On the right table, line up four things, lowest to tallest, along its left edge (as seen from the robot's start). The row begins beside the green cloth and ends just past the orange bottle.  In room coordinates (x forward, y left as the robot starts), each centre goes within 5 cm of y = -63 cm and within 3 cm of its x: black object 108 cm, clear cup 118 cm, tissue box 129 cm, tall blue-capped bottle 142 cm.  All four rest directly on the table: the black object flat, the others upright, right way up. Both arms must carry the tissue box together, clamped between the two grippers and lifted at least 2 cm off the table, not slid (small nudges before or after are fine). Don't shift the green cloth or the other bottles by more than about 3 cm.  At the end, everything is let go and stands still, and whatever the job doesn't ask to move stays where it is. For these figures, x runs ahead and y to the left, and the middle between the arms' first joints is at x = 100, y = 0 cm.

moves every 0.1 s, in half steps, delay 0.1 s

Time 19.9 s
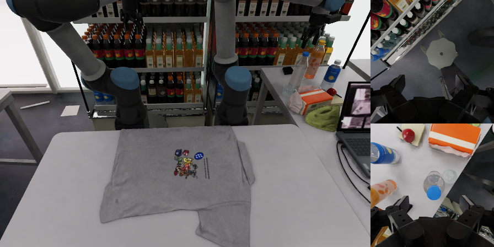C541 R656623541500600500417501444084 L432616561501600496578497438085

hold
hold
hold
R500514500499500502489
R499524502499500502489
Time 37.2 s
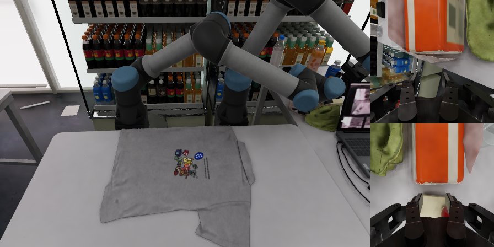C541 R690669506474594523469470590040 L634672490495574568524567429040

R497512508 L504508501
R498508506 L503506502
R496508505 L505506504
R498506503 L506506505
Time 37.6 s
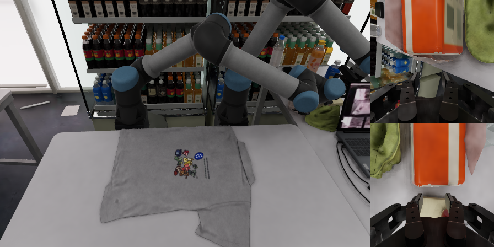C541 R689671507474594523469470590040 L635673490495574567524566429040

R495508504 L508508503
R496506502 L506508502
R496506502 L506508502
R499504502 L505506504
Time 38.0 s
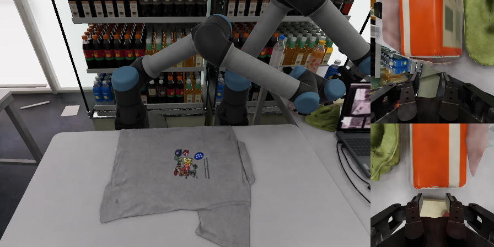C541 R688673507474594523469470590040 L636674491495574567524566429040

R499502502 L505504504
R497502500 L506502502
L506502502
R497500500 L508502503
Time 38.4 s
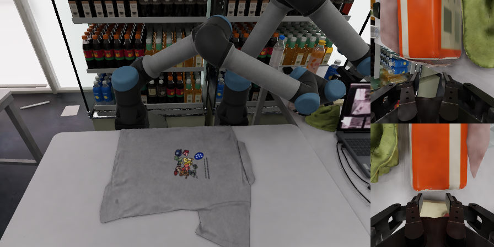C541 R687674507474594523469469590040 L636675491495574567524566429040

R497498500 L505502504
R496498499 L506502505
L505502504
R500496497 L506502505
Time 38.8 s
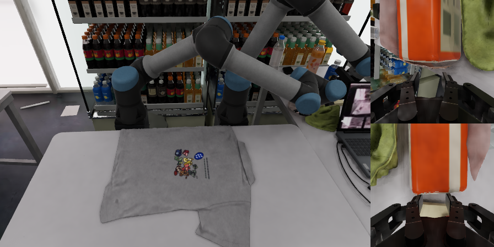C541 R686674507473594523469469590040 L637675491495574567524566429040

R498496499 L505500504
R497496498 L505500504
R498494499 L503498502
R501492498 L503498502
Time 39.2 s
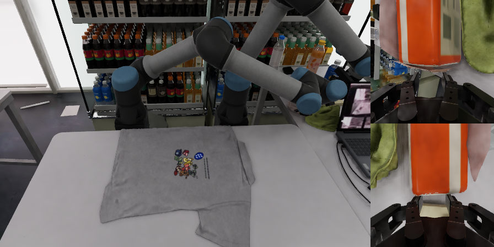C541 R685674507474594523469469590040 L638675491495574567524566429040

R501492498 L500496503
R501494498
R501494498
R502496501
R502496501
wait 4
R498498499 L504498501
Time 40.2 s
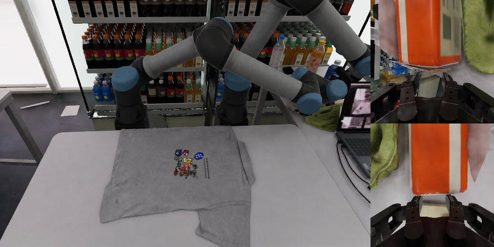C541 R686673506474594523469470590040 L638675492495574567524566429040

R497498498 L504498501
R497500498 L506500502
R496500499 L503500502
R496500499
R496500499
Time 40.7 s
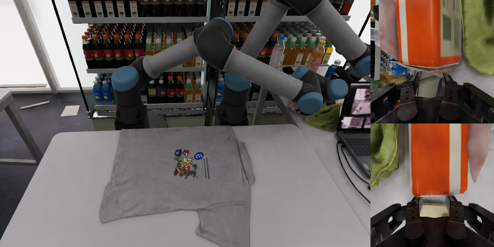C541 R686673506475594523469470590040 L639675492495574567523566429040

R496502499
R496502499
R496502499
R496502499
R496502499
R496502499
R496502499
R496502499
R496502499
R496502499
R496502499
R496502499
R496504499
R494504498 L502504501
R494500498 L502498501
R494496498 L503492502
R496488499 L503482502
R496482499 L504472501
R496476499 L502466501
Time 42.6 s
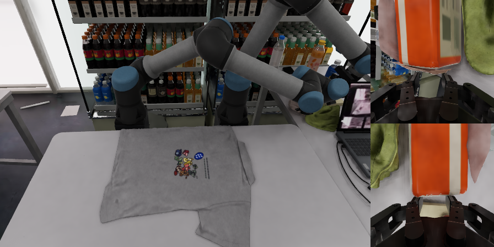C541 R685671506475594523469470590040 L639673492495574567523567429040

R496474499 L503464502
R496472499 L504462501
R497470498 L504462501
R496470499 L504462501
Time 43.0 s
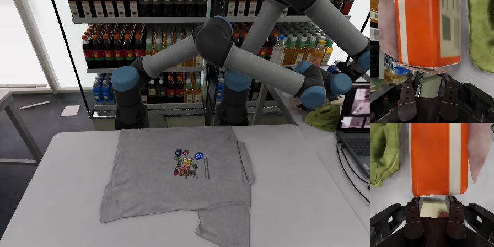C541 R685666506475594523469470590040 L639668492494574568523567429040

R496470499 L503462502
R496470499 L504462501
R497470498 L503460500
R497470498 L504460501
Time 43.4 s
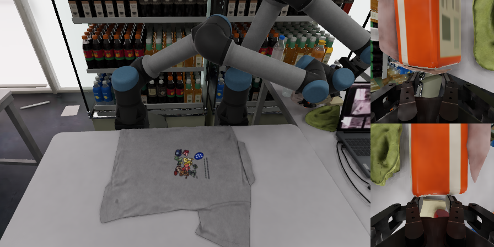C541 R685660506475594523469470590040 L639662492494574568523567429040

R496470499 L504460501
R496482499 L504472501
R494492498 L503482500
R494502498 L502490501
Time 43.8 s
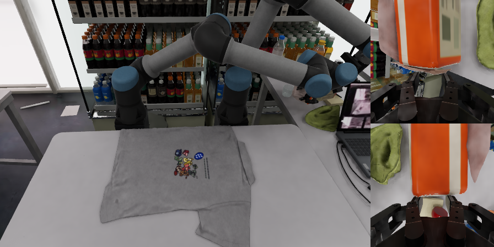C541 R686656506475594523469470590040 L639658492494574568523567429040

R494502498 L502492501
R494502498 L503494502
R494502498 L504494501
R496502499 L504494501
R496504499 L503496502
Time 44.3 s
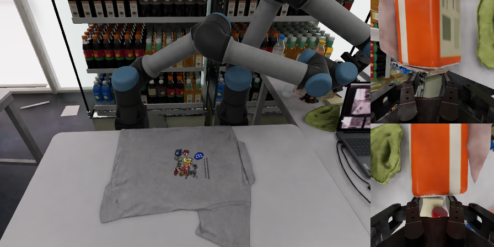C541 R685656506475594523469470590040 L639658492495574567523567429040

R494504498 L503498502
R494504498 L503498502
R494504498 L502496501
R496504499 L502496501
R496504499 L504496501
R496504499 L504496501
R495504496 L504496501
R495504496
R494504498
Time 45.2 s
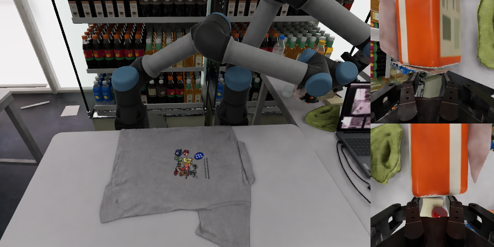C541 R686656506475594523469470590040 L639657492495574567523567429040

R496504499
R496504499
R494504508 L500498513
R491504518 L500498523
R489504527 L498498532
R491502528 L500496533
R491502528499502502500 L499496534500502497500
